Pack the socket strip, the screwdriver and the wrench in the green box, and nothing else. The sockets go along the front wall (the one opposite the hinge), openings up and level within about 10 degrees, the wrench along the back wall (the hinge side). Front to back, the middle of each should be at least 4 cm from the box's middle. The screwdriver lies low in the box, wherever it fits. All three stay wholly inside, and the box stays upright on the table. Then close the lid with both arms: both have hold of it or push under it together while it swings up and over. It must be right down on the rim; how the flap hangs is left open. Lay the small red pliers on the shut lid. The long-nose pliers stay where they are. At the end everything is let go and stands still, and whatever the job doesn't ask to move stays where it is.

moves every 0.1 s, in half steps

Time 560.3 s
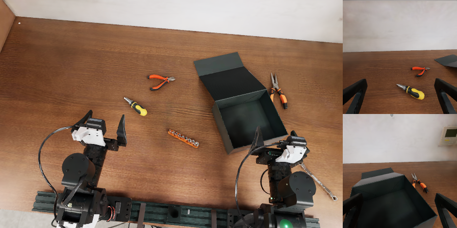C567 R578657307513511599599501487095 L456654318515507599599499485095

R514498498489504489500 L514496498491508511500
R530496495475508479500 L530492499482516522500
R540490493468510469494 L542476499480526533495
R540464493474506465494 L546452499486530536495
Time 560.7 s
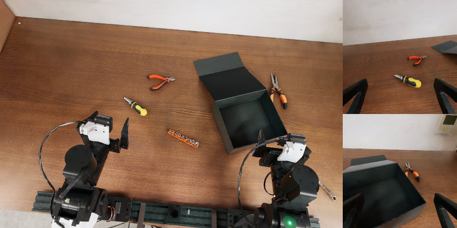C567 R582663306518526595598494483093 L459658317519522596598504480093

R540466493472502463493 L546452501488532538492
R541472493470500463495 L549460502488534540495
R541472493468498465492 L547464505490534539493
R542472495466496466494 L547466505490536537495
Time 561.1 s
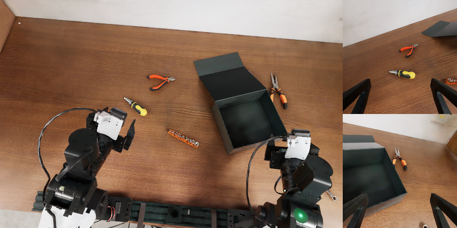C567 R590664303527545585595473484081 L466656317529542586590520461083

R542472495464492468492 L547468507492536535493
R543474493464490470495 L549468508492538535495
R547474492463488472492 L549470508492540533493
R547474492463486474494 L550472510492540533495
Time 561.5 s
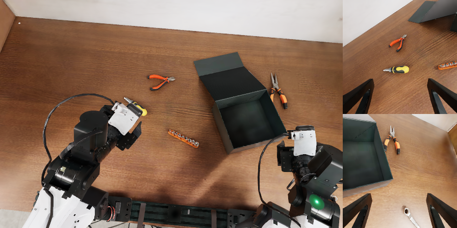C567 R597666300532563571592461493071 L472656317534558574577529443074

R549474492463482478491 L552472510494542531494
R551476490461480480494 L553474510493544529500
R553478490462478484491 L553476510495544527493
R553480490462474488493 L555478510495546525495
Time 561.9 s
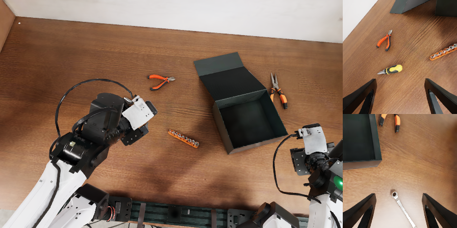C567 R605668295531579553590458509060 L479657318536572559558533425066

R557482485463472494493 L557484509493546525493
R558482483465470496500 L559482509495546523495
R560486481468466502500 L559486509494548521500
R560488477470464505500 L559490507492548519500
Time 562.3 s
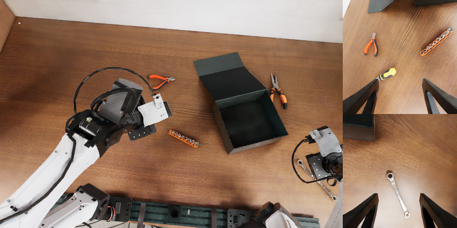C567 R614671288520592533591470528055 L487659318535583543535531412061

R561492473475460511500 L561494507492550519500
R561496471480458514500 L563496507492550517500
R563500467484458520500 L563500505492550515500
R562504463489456523500 L563502503490550515500
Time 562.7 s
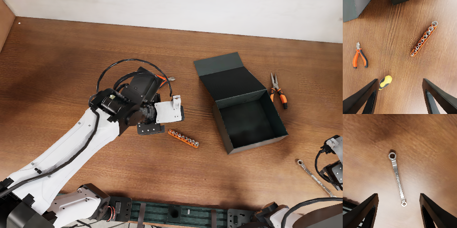C567 R621673281504598520590488542055 L493662318533590528513525404061

R556520465494458521500 L562506499489550513500
R549536470500460518500 L564510499489550511500
R526546485503468510500 L564514497487550510500
R512548497506478501500 L564516495487552510500
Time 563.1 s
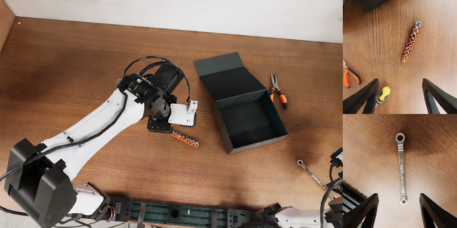C567 R628681274487598514582503557055 L502667316526596509485513402061

R505528505508486497500 L562520493485552508500
R494516501504492504500 L561522491485552508500
R498506502504496504500 L554530498488544503500
R500504504 L545534503494534501500
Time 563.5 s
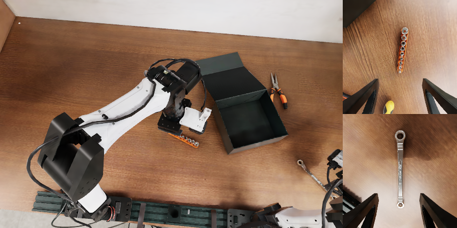C567 R628683274487598514580502560055 L508674315518598494463501407061

R500504504 L533532506496526498500
R500504504 L531522508500520496500
R500502504 L527516507501514494500
L521512504501510492500
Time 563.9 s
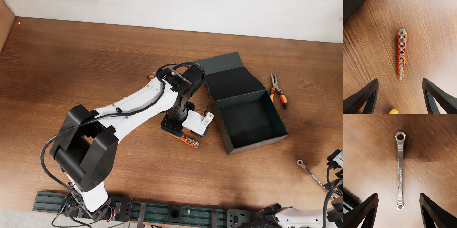C567 R628684274486598515579502561055 L510678315515598491457498410061

L514512500499508494500
L507518493498506496500
L505524489496506498500
L502526486494504499500
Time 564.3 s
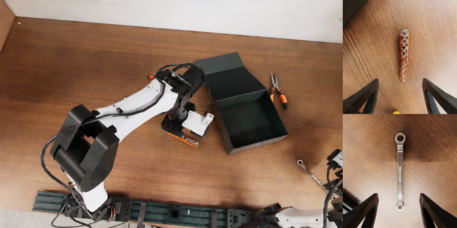C567 R628684275485598516579502561055 L511680315517598492456500410061

L503524488494504499500
L503520490494504499500
L505514491496504498500
L507512493496504496500
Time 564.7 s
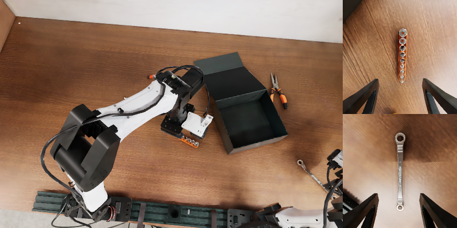C567 R628684275485598516579502561055 L510681315516598492456500410061

L507512493496504496500
L507512493496504498500
L507510493496504498500
L505510493
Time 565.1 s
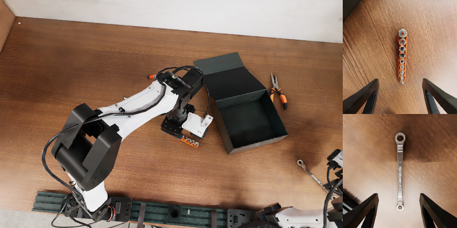C567 R628684275485598516579502561055 L511682315516598491455499411061

L505506493
L504502496
hold
hold
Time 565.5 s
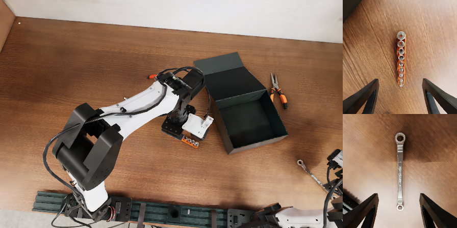C567 R628684275485598516579502561055 L511683314517598490454499411061

hold
L507526495
L513548490
L506548485
L502544486
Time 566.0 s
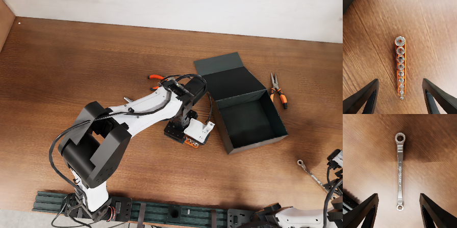C567 R628684275485598516579502561055 L513689313517598490452499412061

L504536496500496502500
L504536496
L501532494
L500526496
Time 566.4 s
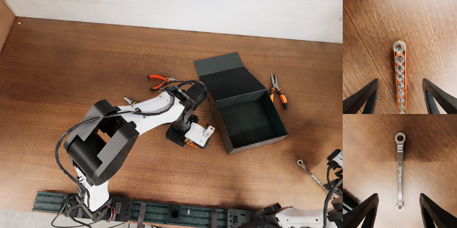C567 R628684275485598516579502561055 L514695312517598490451500413061

L500520498
L498518500
L500518500
L500518500
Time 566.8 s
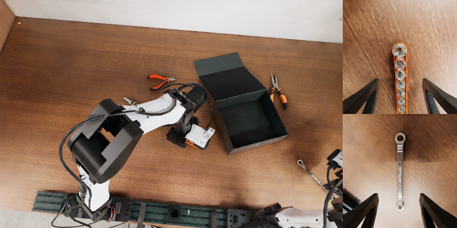C567 R628684275485598516579502561055 L515698311518598490451500413061

L498516498
L496512498
L496506500
L496502502
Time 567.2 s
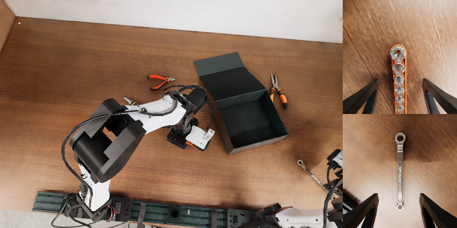C567 R628684275485598516579502561055 L515700311517598489451499413061

L496502502
L498502502
L496502502
L496502502
L496502502
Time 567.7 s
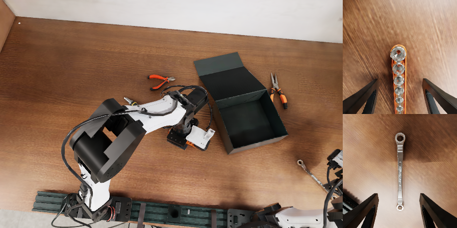C567 R628684275485598516579502561055 L515700311517598489453499412061

L498500502
L498500504
hold
hold
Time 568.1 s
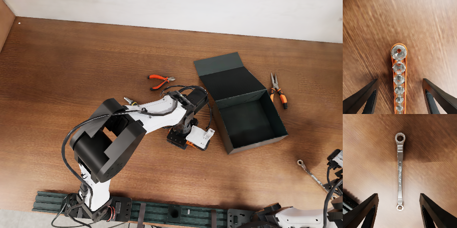C567 R628684275485598516579502561055 L515700311517598490453499411061

hold
hold
L500498502500502498460
L500498502500502498460
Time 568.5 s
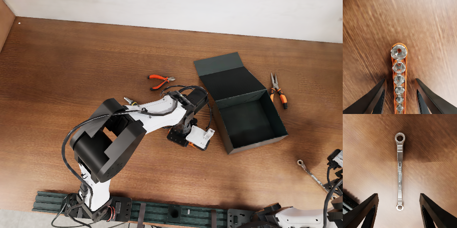C567 R628684275485598516579502561055 L515700311516598490453499411040

L502498500500502498460
L502498500500502498478
L502498500500502498484
L500498500500502498484
L502498500500502498484
L513456511505502493490
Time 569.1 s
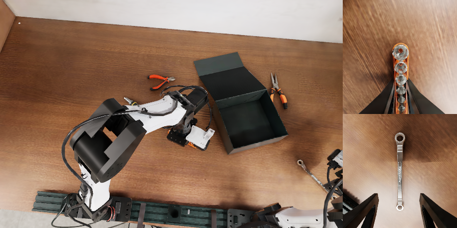C567 R628684275485598516579502561055 L515700311516598490453499412017

L527412523511502489490
L533380528513498486490
L540358534516496484490
L557366540513488488490
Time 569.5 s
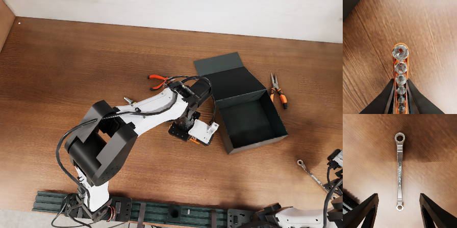C567 R628684275486598516579502561055 L517687313516598490453499412017

L571384542509478493490
L592394544507470493490
L597408541504464496490
L603416534504458496490
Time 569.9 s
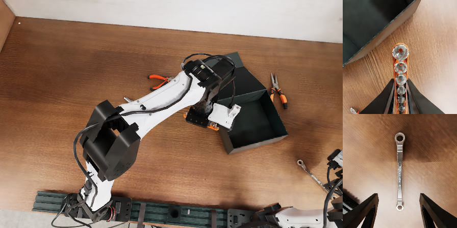C567 R628684275486598516579502561055 L530671318519598494462501407017

L610416531503452492490
L603430524503452490490
L595446517501452490490
L582458511499454492490
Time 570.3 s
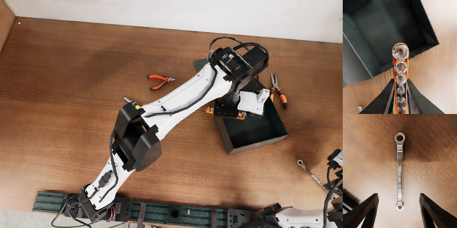C567 R628684275486598516579502561055 L547661321524597498480502402017

L585470506501454488490
L589480502504454481490
L574484497504458481490
L571492488498458482490
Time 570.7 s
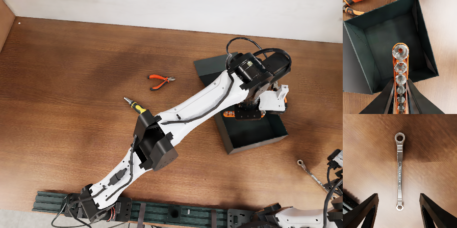C567 R628684275486598516579502561055 L561661320531595503498504400017

L571500484494456483490
L564504482492460485490
L548520480491464491490
L537526486491470495490
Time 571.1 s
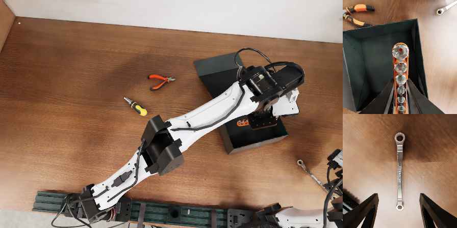C567 R628684275486598516579502561055 L570664316537593504511500401017

L523530487492474501490
L515534488491478505490
L513534492495482505490
L512522499496486502490
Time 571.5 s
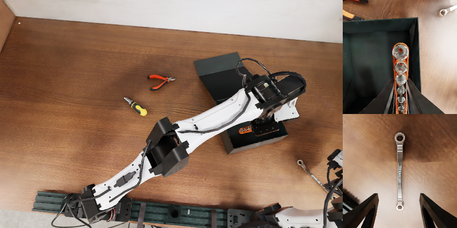C567 R628684275486598516579502561055 L573671314534594502521494402017

L508508503500488500490
L507506505502490500490
L505506505502492500490
L502512504500494502490
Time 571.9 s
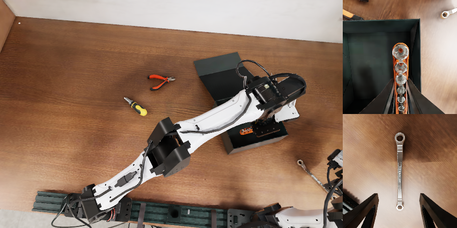C567 R628684275486598516579502561054 L574672314535594502523494403017

L500518500500494504490
L500516502500494504490
L500510502500494504490
L500506502
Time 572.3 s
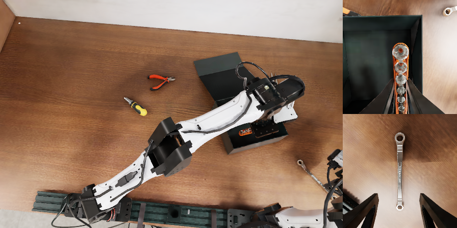C567 R628684275486598516579502561054 L574675314532595501523493403017

hold
L504488504504496498490
L504484504504496498490
L504486504504496498490
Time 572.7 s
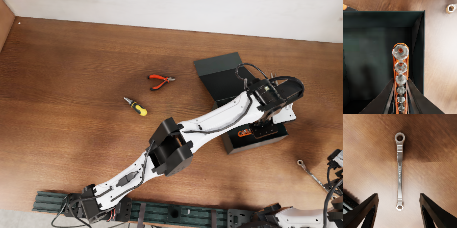C567 R628684275486598516579502561054 L573676314531595501524493403017

L504486504
L502492502
L500494502
L500494502
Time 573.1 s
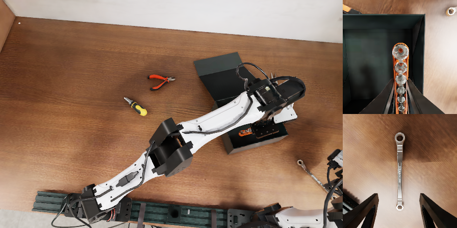C567 R628684275486598516579502561054 L574675314532595502525494403017

L500494500
L500494500
L500496500
L500496500
L500496500
L498496498
L498496498
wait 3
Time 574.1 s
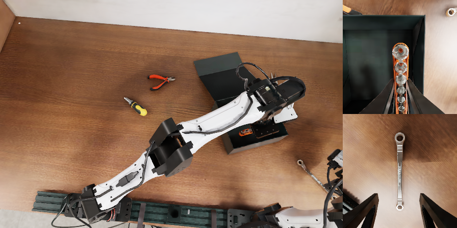C567 R628684275486598516579502561054 L574675314532595503525494403017

hold
L500494500
L500494500
L500492500
L500494500
R493528511500498500500 L504506498498500502490
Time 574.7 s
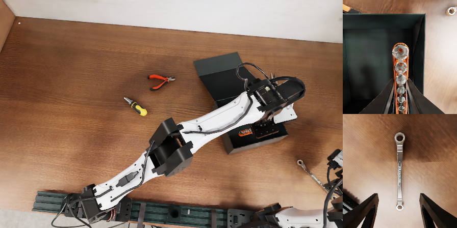C567 R628684275487598516579501561054 L574675314531595502525494403017

R488554519500494500500 L507522495497500508490
R474582517 L512548497493500511490
R455596509495500511500 L514598498493500513490
R460568501495502511500 L500608496490500517490
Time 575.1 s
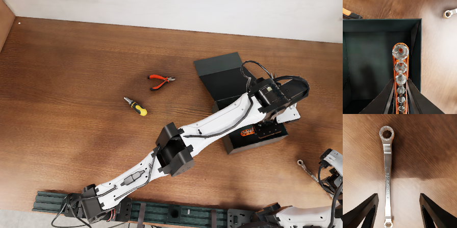C567 R630695278490598517578497562054 L575676313531595502525494403017

R463536496495502511500 L496584496492498515490
R473516497497502508500 L498550498495498509490
R475512497497500506500 L500540498497498506490
R473512497497500506500 L500540498497498506490
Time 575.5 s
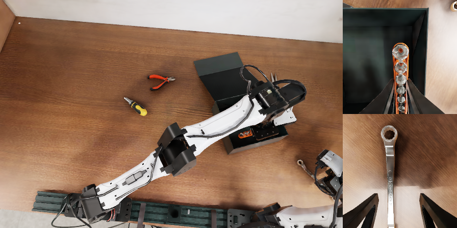C567 R628697278489598517579499562054 L575680313528596501525493403017

R475512497497500506500 L500540498497500506490
R480510498499500506500 L498536498497500506490
R490504499 L498528498
R494502501 L500514500
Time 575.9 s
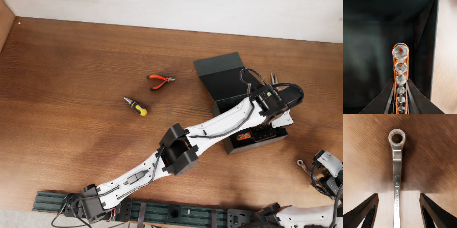C567 R626698277487598516579501562054 L574684313525597499525492404017

R496502500
R496502500 L502494500
hold
hold
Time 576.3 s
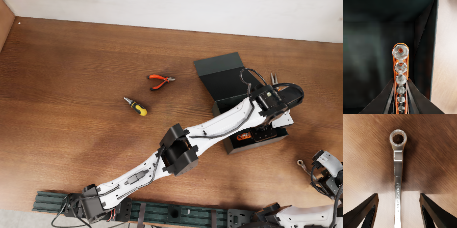C567 R626698277486598516579501562054 L575684313526597499525493404017

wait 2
R500510500 L494522499498500502490
R500516500500502500500 L490540499496500504490
R500518498 L486548498496500504490
R500510498 L477538495495500509490
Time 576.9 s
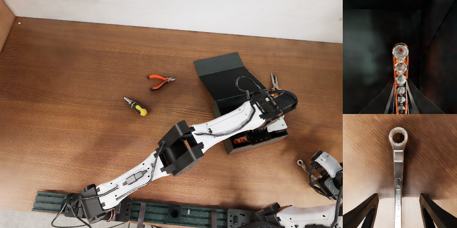C567 R626700277486598516579501562054 L574695312522597497525492404017

R500506498 L488496501
R500506498 L503476508503500494490
R500506498 L501484506
R500506498 L498486504
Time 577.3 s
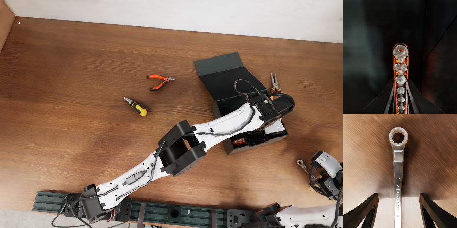C567 R626700277486598516579501562054 L573699312520598496526491404017

R500506498 L496490504500500498490
R500506498 L496492504
R500506498 L496496504
R500506498 L496500504500500500490
R500506498 L496500504
R500506498 L498498504
R500506498 L498498504
R500506498 L498498504
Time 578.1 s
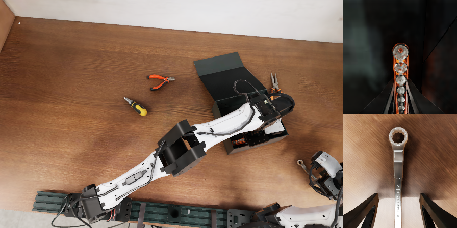C567 R626700277486598516579501562054 L573699312521598496526491404017

R500506498 L496500504
R500506498 L496500504
R500506498 L496500504
R500506498
R500506498
R500506498500504500460 L498500500500500500514
R500506498500504500460 L498500500500500500510
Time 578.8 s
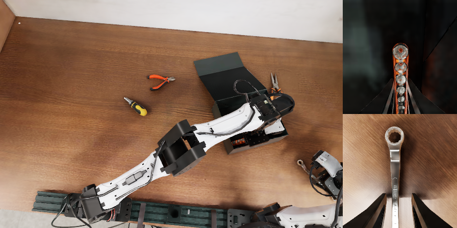C567 R626700278487598516579500561024 L574699312521598497526491404023

R495506495498502502467 L498502500500500500507
R496506496498502502485
R500506498500500500492
R500506498500500500492
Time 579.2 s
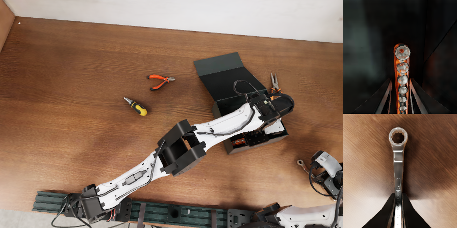C567 R626700277486598516579501561009 L574699312521598497526491404026

R500506496500500500492
R500506496 L502470500502500496500
R500506498 L506440501503500494500
R500506496 L511416505505500489500
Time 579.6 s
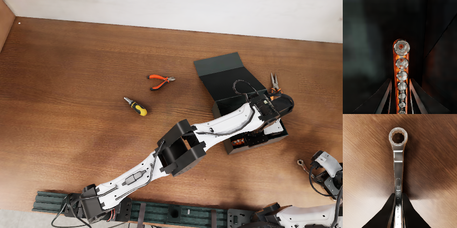C567 R626700277486598516579501561009 L572698311519598496526491404026

R500506498 L513388507508500483500
R500506496 L513376505510500479500
R500506496 L504386502508500483500
R517468504503500494492 L498370500510498481500
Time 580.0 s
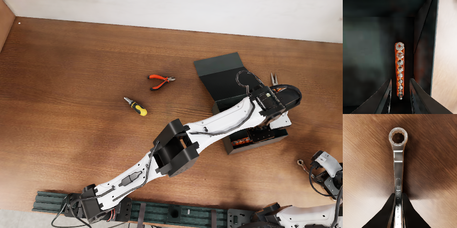C567 R626700277486598516579501561009 L573683312526597500525493404026

R531430510507500487492 L496360502510496479500
R531404523506496485492 L480382522508482485500
R536384536510492479492 L471408546507470489500
R533396538510490479492 L472436554505466493500
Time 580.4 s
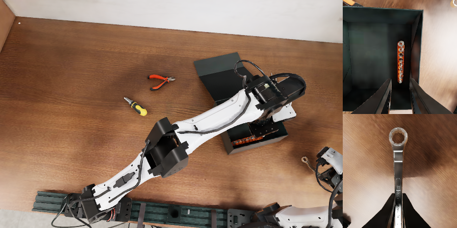C567 R625692278485598516579502562009 L570671313530595502529493405026

R520414554508482485492 L468446558505462493507
R514424569507476491492 L470444558507460493507
R513430577507474493492 L470444554505460493500
R507438580507472493492 L464448551504460496506
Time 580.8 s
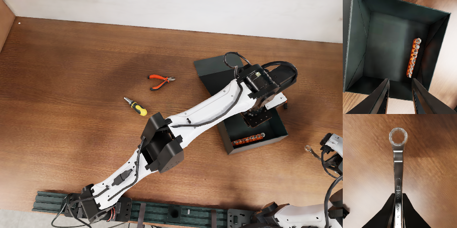C567 R625681288485598515570500571009 L564668321527596507547493412034

R499442581507470493492 L464452551504460496506
R494438583509468493492 L461458547504460498500
R501448562511478493492 L474456535505468495500
R495452563511476493492 L470456534506468497507
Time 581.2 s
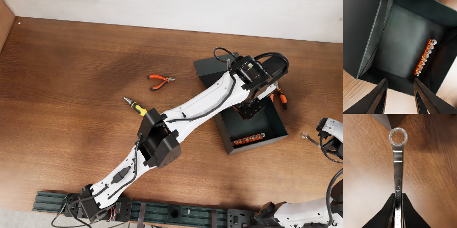C567 R623675298483598513560499580009 L558668326523597510562493422039

R484452568509472495492 L464458532504466500506
R475448583509466493492 L456458539504462500500
R485456564509476493492 L470456538507470495500
R481460561511476495492 L468458534508470497506
